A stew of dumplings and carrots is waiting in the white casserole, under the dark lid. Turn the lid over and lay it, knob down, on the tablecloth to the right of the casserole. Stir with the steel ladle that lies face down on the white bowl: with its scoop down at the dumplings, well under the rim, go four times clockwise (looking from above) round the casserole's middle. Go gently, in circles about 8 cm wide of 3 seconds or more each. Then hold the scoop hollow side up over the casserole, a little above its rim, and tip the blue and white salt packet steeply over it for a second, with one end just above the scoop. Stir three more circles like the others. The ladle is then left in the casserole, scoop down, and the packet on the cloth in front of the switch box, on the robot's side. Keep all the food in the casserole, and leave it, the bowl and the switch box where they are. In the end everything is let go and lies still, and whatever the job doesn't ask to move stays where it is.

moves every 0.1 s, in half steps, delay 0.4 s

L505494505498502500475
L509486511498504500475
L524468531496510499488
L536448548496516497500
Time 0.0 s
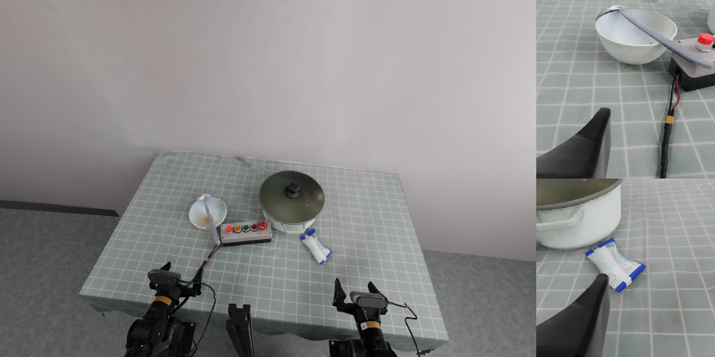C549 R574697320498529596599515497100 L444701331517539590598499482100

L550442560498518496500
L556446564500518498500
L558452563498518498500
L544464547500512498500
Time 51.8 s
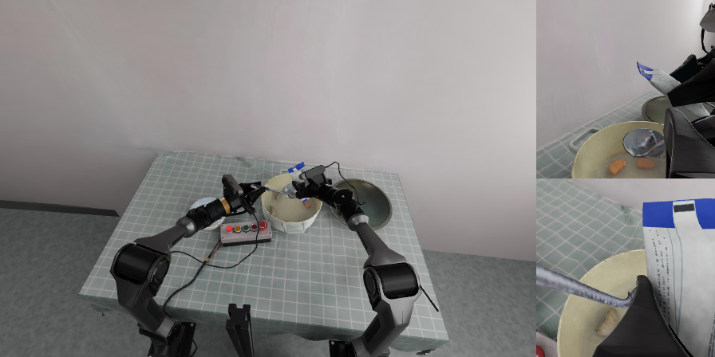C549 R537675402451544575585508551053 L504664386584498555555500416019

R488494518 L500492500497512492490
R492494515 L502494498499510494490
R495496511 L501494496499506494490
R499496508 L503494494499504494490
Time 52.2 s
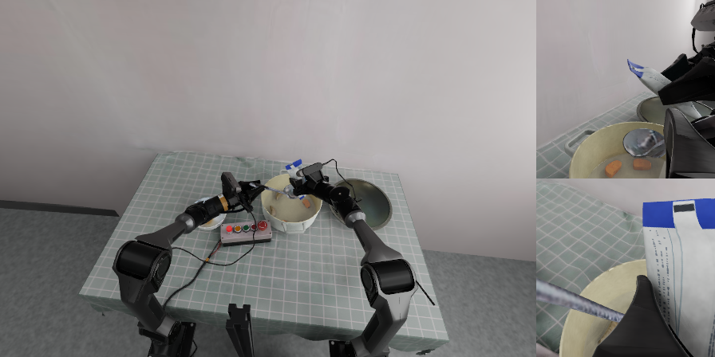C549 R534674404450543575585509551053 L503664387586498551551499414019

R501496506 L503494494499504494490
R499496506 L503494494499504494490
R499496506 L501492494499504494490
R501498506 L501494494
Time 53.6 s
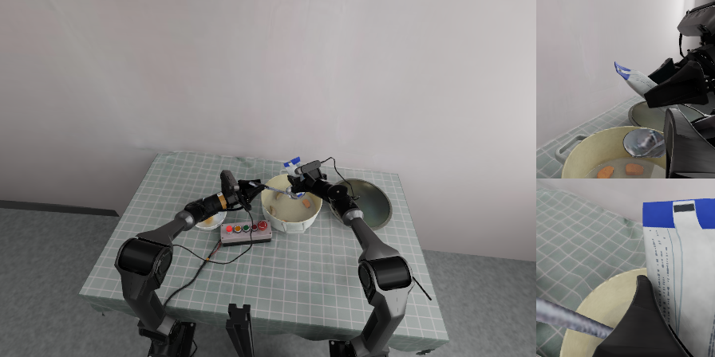C549 R533673406450541576585509551053 L504663387588495547547497412019

R517504520519538494490
R520502516522534495490
R513500510522522499490
R511496509529518505490
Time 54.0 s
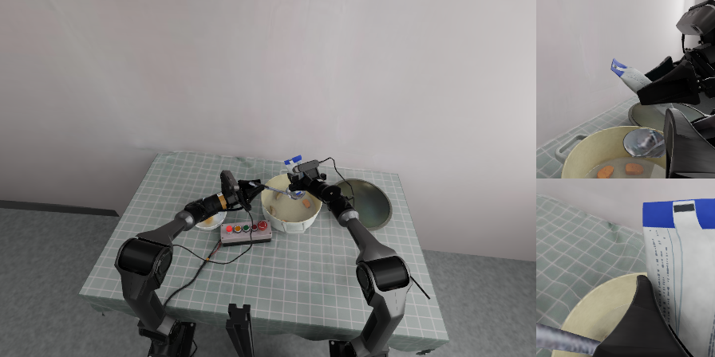C549 R534673409462539584592505539053 L504663387588496547547497412019

R503492506538510511490
R499488504544506515490
R494488501543494519490
R492488497543486523490
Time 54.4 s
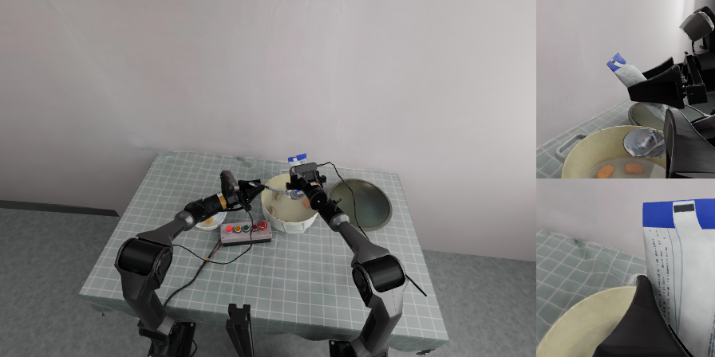C549 R537672412478529593597501523053 L504663387588496547547497412019

R491492495537476526490
R497496494534472528490
R499500494526468527490
R497504494521464526490
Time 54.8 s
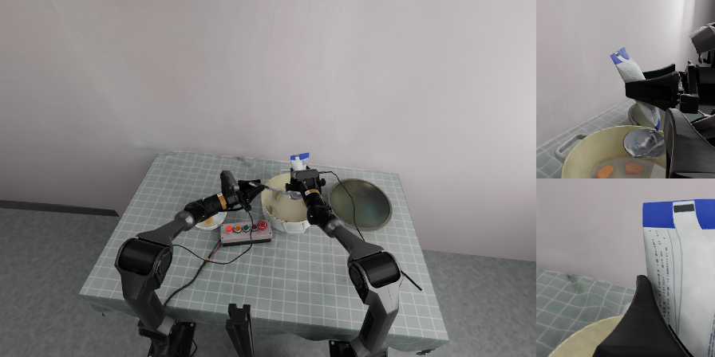C549 R536671413477505597597505523053 L504663387588496547547497412019

R497506492515468520490
R497506492510472517490
R497502492507480509490
R497498494505488505490
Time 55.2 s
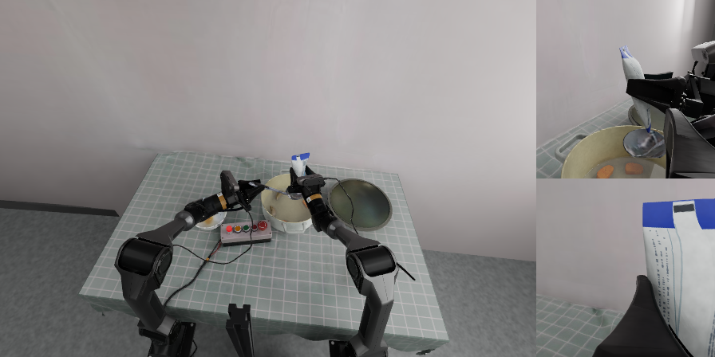C549 R536671413464484592591515538053 L504663387588496547547497412019

R500496496502494502490
R500496496
hold
hold
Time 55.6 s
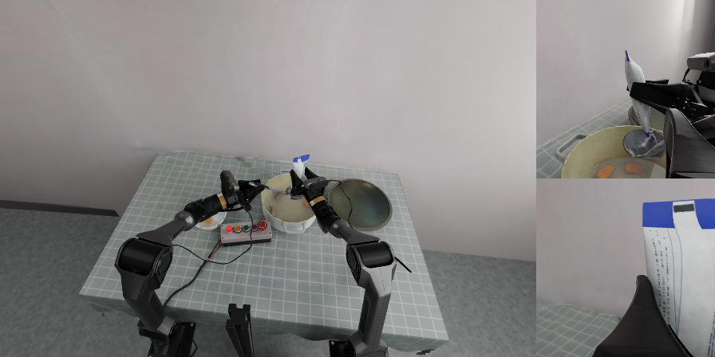C549 R536672412456478587585521549053 L504663387588496547547497412019

hold
hold
hold
hold
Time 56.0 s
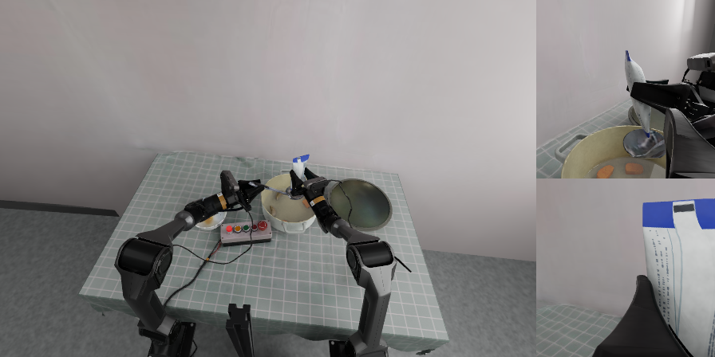C549 R536672412455477586584521549053 L504663387588496547547497412019

hold
hold
R504500498498500498490
R507498495493500495490
